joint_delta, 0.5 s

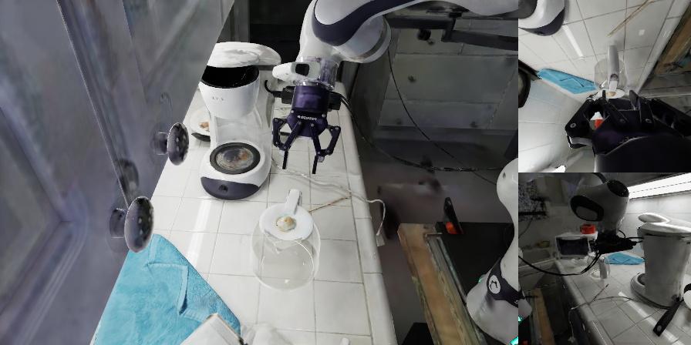R joints 48 -15 -81 -124 25 107 -117, 453 -152 188, 15 65 -75, -97 22 0, 58. Camera 516 431 681, 3 -75 -66, -100 -3 0

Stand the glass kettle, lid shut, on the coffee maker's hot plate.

R558514432480518529473499
